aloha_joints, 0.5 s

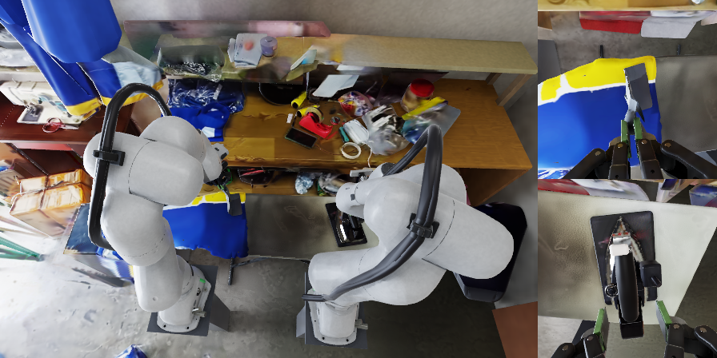R joints 2 -13 -25 -172 -9 165 -28, 313 -371 71, 8 2 -100, 25 -97 0, 59. L joints -67 8 54 -154 -40 157 19, 402 195 53, 2 -14 -99, 11 -98 15, 8. Camera -190 -46 1113, 52 3 -86, 7 -100 0
[-1.164, 0.145, 0.942, -2.689, -0.697, 2.743, 0.331, 0.10, 0.037, -0.220, -0.437, -3.008, -0.149, 2.880, -0.482, 0.68]

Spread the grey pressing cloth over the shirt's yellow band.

[-0.680, 0.427, 0.644, -2.570, -1.313, 2.591, 1.076, 0.00, 0.037, -0.220, -0.437, -3.008, -0.149, 2.880, -0.483, 0.67]
